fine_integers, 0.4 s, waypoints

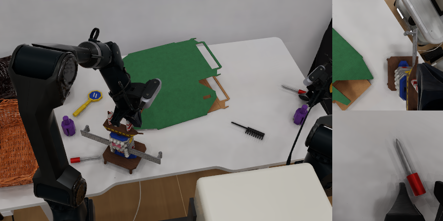R 380 -513 18, 63 24 -74, 56 -80 21, 41. L 216 117 200, -18 -28 -94, -83 56 -1, 0. Camera -399 157 989, 63 -12 -77, -19 -98 0
38028,-51341,1815,-27414,-9755,-11256,4135,21569,11732,20005,13238,-25068,2365,0

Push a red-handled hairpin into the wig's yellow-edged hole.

38482,-51221,1312,-27513,-9829,-11197,3614,23590,15194,18980,13228,-25010,2310,0
